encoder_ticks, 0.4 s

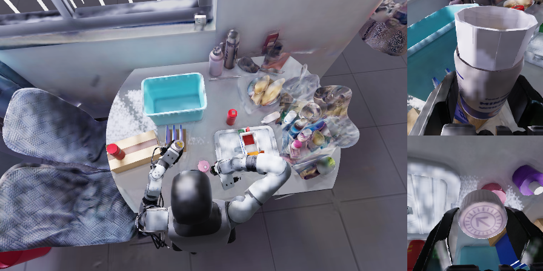R joints -126 -75 119 -41 -27 -20 43, 198 -92 110, 17 16 -97, -27 96 11, 46. L joints -19 27 -4 -49 -3 55 -27, 309 74 158, 81 -53 -26, -59 -74 -33, 46. Camera -21 -20 1068, 37 -2 -93, -8 -100 -1
614,1194,3401,1579,1746,1823,2533,46,1828,2357,1999,1488,2018,2676,1741,46

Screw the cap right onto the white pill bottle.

561,1193,3366,1637,1756,1737,2490,0,1782,2346,1854,1486,2073,2719,1885,0
